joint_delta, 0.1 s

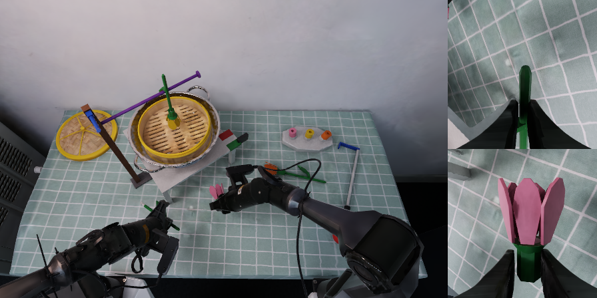R joints 43 95 -52 32 31 -2, 230 -7 87, 9 46 -88, 36 -84 -41, 19. L joints -48 59 -26 12 34 59, 167 144 117, 40 -26 -88, -79 39 -48, 7. Camera -17 -15 849, 50 1 -87, 1 -100 0

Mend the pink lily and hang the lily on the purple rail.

R470471502579530540481 L494436486461447466493
